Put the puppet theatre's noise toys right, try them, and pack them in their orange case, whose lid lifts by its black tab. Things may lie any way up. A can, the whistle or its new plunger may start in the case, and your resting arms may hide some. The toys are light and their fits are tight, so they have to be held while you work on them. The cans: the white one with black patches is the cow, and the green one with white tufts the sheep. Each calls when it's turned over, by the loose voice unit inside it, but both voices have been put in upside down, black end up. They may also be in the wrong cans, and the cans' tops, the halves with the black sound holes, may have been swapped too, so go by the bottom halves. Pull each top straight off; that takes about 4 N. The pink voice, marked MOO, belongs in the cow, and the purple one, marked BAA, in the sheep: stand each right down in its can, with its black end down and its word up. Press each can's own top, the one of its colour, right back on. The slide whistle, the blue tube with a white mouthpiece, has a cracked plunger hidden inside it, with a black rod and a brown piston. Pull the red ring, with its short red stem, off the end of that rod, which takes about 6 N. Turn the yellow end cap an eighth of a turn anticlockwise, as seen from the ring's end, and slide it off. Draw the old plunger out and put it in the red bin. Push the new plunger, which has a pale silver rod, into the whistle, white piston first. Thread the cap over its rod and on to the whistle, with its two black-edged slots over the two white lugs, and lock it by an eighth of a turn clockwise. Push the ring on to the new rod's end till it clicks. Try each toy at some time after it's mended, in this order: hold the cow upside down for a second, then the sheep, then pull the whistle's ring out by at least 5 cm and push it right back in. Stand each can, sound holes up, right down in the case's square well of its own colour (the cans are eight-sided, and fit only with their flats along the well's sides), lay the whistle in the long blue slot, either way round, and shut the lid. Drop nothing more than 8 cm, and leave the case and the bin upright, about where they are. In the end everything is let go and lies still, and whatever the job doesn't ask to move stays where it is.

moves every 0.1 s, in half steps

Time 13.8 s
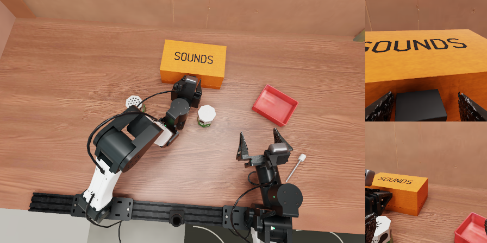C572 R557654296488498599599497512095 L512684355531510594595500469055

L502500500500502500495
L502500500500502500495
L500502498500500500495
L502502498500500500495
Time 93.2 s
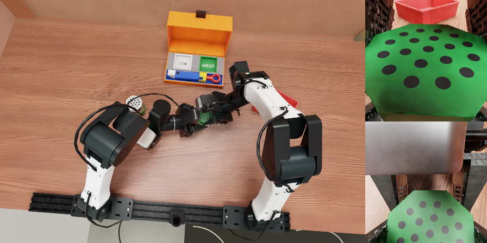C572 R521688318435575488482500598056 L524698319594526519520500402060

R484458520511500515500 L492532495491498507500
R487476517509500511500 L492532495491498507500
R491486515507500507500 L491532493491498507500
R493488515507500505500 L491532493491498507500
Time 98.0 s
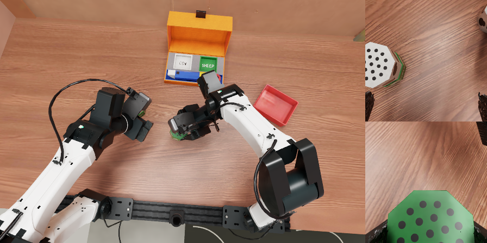C572 R499679302433572480457485589056 L469673312533582546582500442089

R528654431471500466500 L503444516517494488500
R538624448475504468500 L504444518517494488500
R540602454477504470500 L504444518517494488500
R540580454479504472500 L504444518517494488500
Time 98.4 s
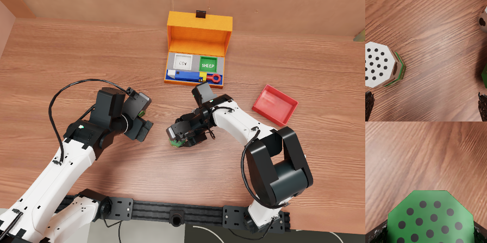C572 R497692298435573476455489589056 L469673312533582546582500442089

R540568456479504472500 L504444518517494488500
R538552458484504473500 L504444518517494488500
R537542463486504475500 L504444518517492488500
R537542463486504475500 L504444518517492488500
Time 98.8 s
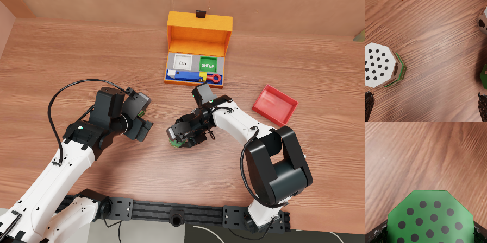C572 R497693298435573476455489589056 L469672312533582547582500443089

R537544463486504475500 L504450518515494491500
R537544463486504475500 L504454518513496491500
R537544463486504475500 L503454516513496491500
R537544463486504475500 L504454518513496491500
R537544463486504475500 L504454518513496491500
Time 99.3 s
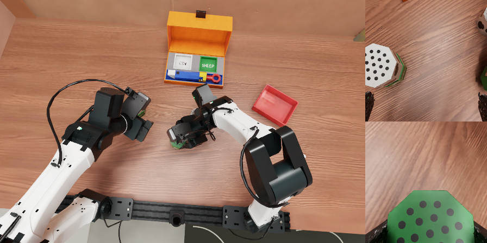C572 R498695297437574475456492589056 L469672312533581548582500443089

R532536471488504477500 L504454518513496491500
R522524482492502483500 L505454516513496491500
R515516489497502488500 L505454516513496491500
R511512491497500492500 L503454516513496493500
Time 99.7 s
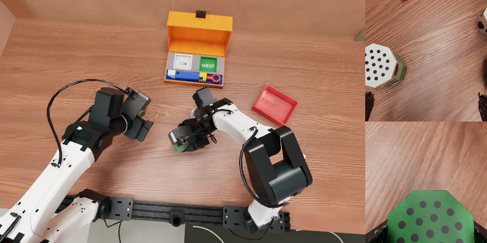C572 R500697295441576474456497590056 L469672312533581548582500443089

R509512491497500492500 L504454518513496493500
R507508493497500494500 L504454518513496491500
R507508493497500494500 L504454518513496491500
R507508493 L504454518513496491500
R507508493 L504454518513496491500
R507508493 L503454516513496491500
R507508493 L505454516513496491500
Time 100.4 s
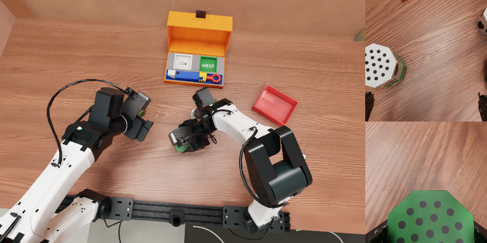C572 R501698294442577474456498590056 L469672312533581548582500443089

R506506495 L505456516513496491500
R504504496 L503454516513496491500
L504454518513496493500
L504454518513496493500
R500500500 L500500500500500500500
hold
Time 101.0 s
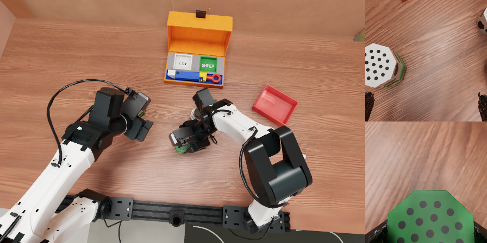C572 R502698294443578473456499590056 L469672312533582547582499443089

hold
L503486506
L503480508506500497500
L503482508506500497500
R500510500498500498500 L487482515516502480500
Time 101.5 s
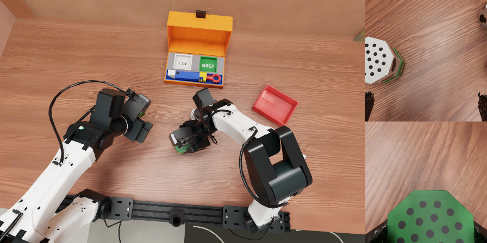C572 R502698294443578473456499590056 L469674311533583545582499443089

R502520496494500499500 L472480523527502463500
R502520496494500499531 L456500524538510448500
R502518496496500498531 L456514524543520440500
R500506500500500500516 L465520511545530446500
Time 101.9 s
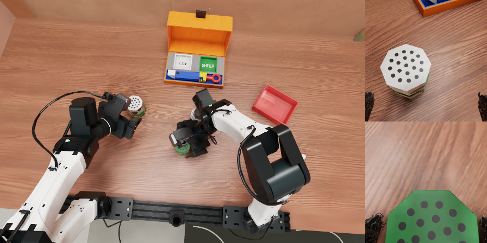C572 R502699293443577472456501590086 L457679319547562563583493445089

R500492504504500502500 L478516502548536454500
R500494504 L490504497549536464500
R498494504 L492502495548534470500
R498494504 L504504502536528479500
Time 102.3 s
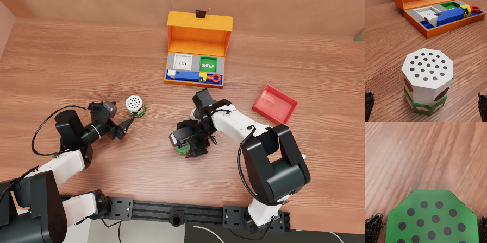C572 R502699293443577472456501590086 L452684322562535570576498435089

R500494504 L515510509525524486500
R500494504 L522512520513518491500
R500494504 L523514530507512493500
R520462522506502501500 L516500527505508493500
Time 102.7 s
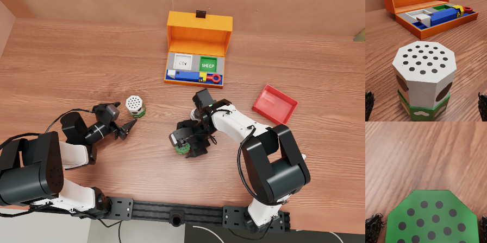C572 R502699292444577470456503590086 L454690324568529568571499429089

R540432543510502503500 L508482525508506495500
R545414556517502507500 L500474522508502497500
R544412566525500508500 L500472522510502497500
R528442546521496506500 L500472520510502497500
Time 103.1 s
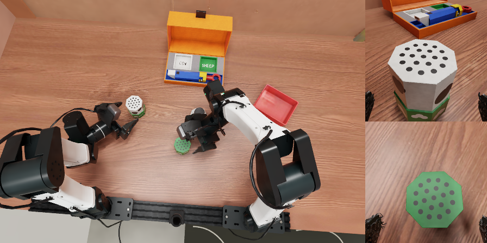C572 R509689296443577471458503591086 L455690324568529567570498429089

R515468533516496505500 L500472520510502497500
R503492514510496503500 L500474518508502497500
R498504502504496502500 L500474518508502497500
R500504502 L500474518510502499500
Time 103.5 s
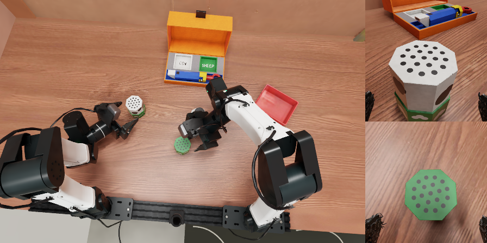C572 R509687297443577472457501590086 L455690324568528567570498429089

L500474518510502499500
R502502502 L500474518510502499500
R502502504 L500474518508502497500
R502502504 L500474518508502497500
R502502504 L499476516508502499500
R502502504 L501478514508504499500
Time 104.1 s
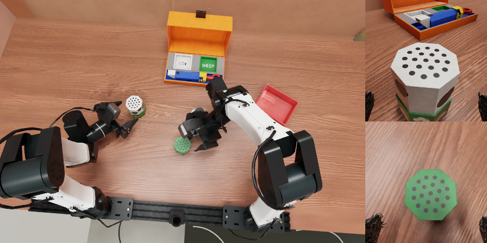C572 R509687297443577472457501590086 L455690325568528567571498429089

R502502504 L499478514508502499500
R502504504 L501478514508502499500
R502502504 L501480512508502499500
L501480512508502499500
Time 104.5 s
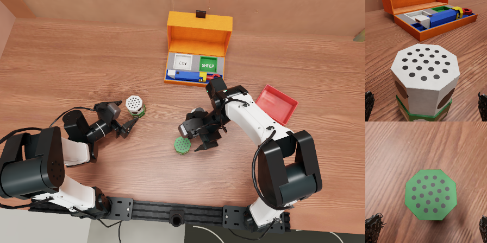C572 R509687297443577472457501590086 L455690325569528567570498429089

L499480512508502499500
L499480512506502499500
L499480512506502499500
L499480512506502497500
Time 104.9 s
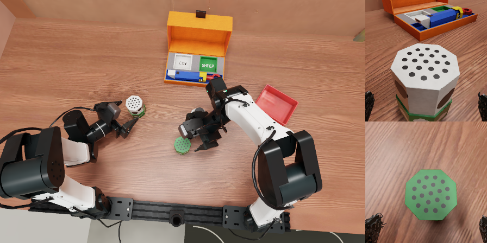C572 R509687297443577472456501590086 L455690325569528567570498429089

L499478512508502499500
L499480512508502499500
L499480512508502499500
L499484510506502499500
L496494504502502500500
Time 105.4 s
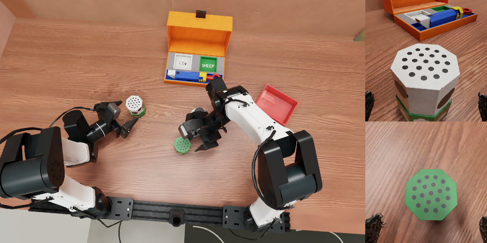C572 R509688297443577472456500590086 L455690325569528567570498429089

L496500502
L496498502
L496496504
L496490504504504502500
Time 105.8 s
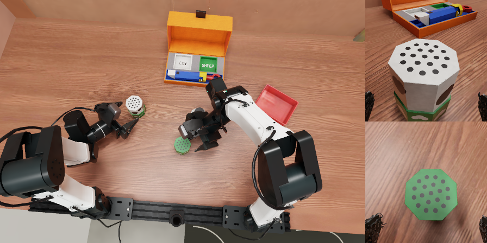C572 R509688297443577472456500590086 L455691325569529566570497429089

L498490504504504502500
L499486506508504501500
L497480510510504501500
L497480510510502501500
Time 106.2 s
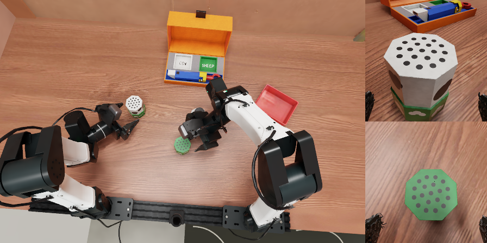C572 R509688297443577472456500590086 L455692324569531566570496428089

L497480510510502499500
L497480510508502499500
L497482508506502499500
L499484508506502499500
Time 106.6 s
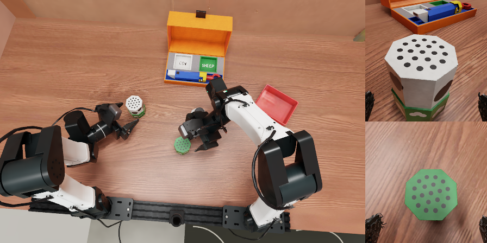C572 R509688297443577472456500590086 L455692324569530566570497428089

L497482508508502499500
L497482508508502499500
L497482508508502499500
L506490518510504499500
L512496527510504497500
L519512530506504497500
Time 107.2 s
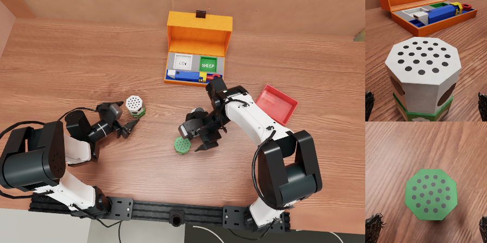C572 R509688297443577472456500590086 L456692325569528566569500428089

L523520534504506496500
L521522536
L519524534502502498500
L512510527
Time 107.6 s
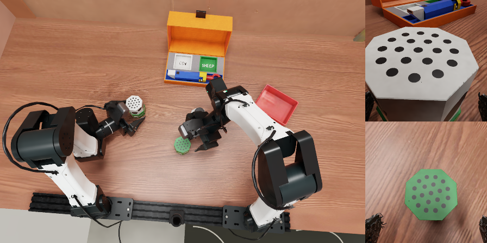C572 R509688297443577472456500590086 L460698329572528564566499425089

L504500520
L497494516
L497496512502500500500
L499496512
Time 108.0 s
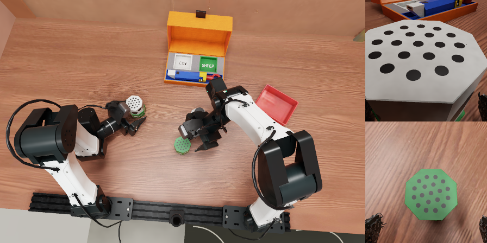C572 R509688297443577472456500590086 L461699329572528564567499425089

L499494512
L499490512
L499492512
L499492512
L499492512
L499492512
L499492512
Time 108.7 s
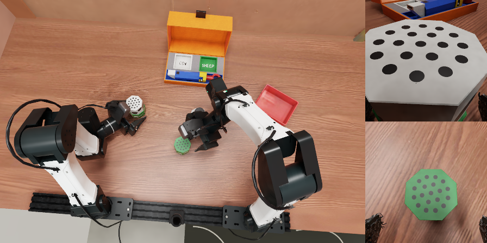C572 R509688297443577472456500590086 L461699330572528564567499425089

L499492510
L499496506
hold
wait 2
L500498500500502500494
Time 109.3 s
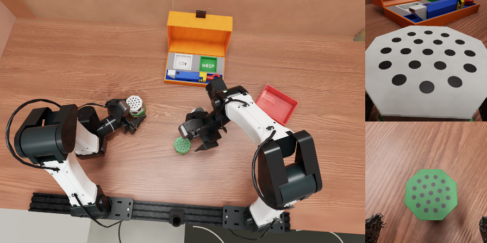C572 R509688297443577472456500590086 L461698331572528564567500425088

L500498500500500500494
L500496500502500500488
L500496500502502500488
L500496500502500500488
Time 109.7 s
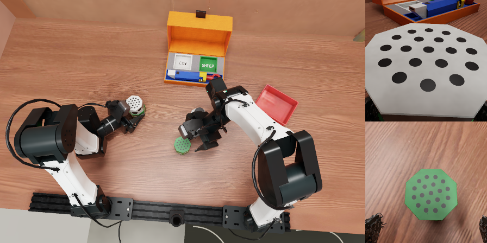C572 R509688297443577472456500590086 L461699331572528564567499425074

L500496500502500500488
L500496500502500500488
L500496500502502500488
L500496500502502500488
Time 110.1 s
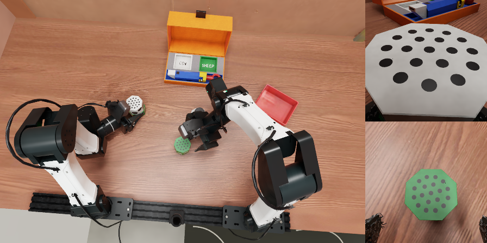C572 R509688297443577472456500590086 L461699331572528564567499425060

L500496500502500500488
L500496500502500500494
L500496500502502500494
L503466494504502500494
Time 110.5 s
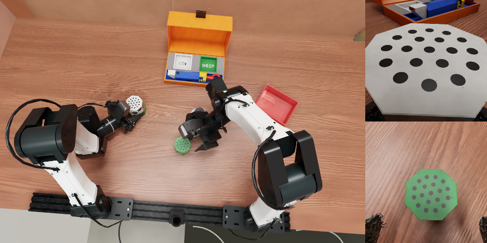C572 R509688297443577472456500590086 L461699331572528564567499425060

L505436488504502500504
L548432472504514500500
L589438462508526499500
L623472457504538498500
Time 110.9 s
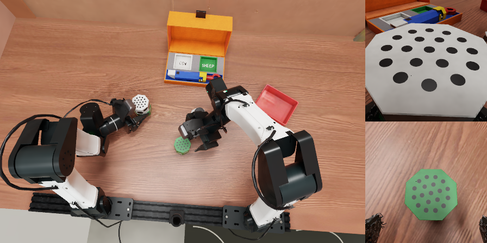C572 R509688297443577472456500590086 L467691328576528559561499421060

L629494458502540498500
L590518474504526498500
L551538491504514498500
L516542503
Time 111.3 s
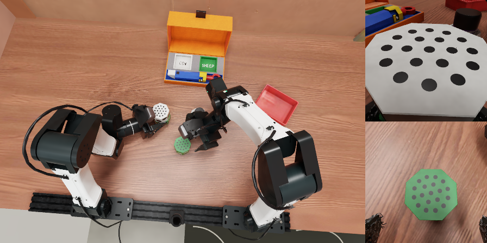C572 R509688297443577472456500590086 L485696322586528543545499411060

L503532506
L503506508
L503500506
L502504500
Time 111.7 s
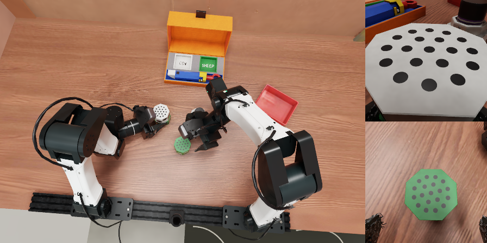C572 R509688297443577472456500590086 L485699322586527543545499411060

L502508498500502502500
L500508496
L500506498
L500506496
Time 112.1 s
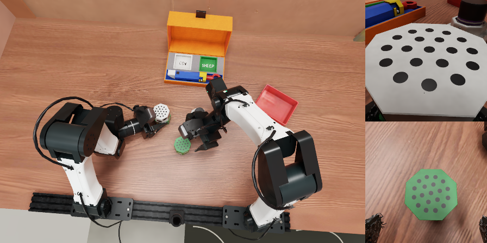C572 R509688297443577472456500590086 L485699323586527543545499411060

L500506496
L500506496
L500506496
L500506496
L500506496
L500506496
L500506496
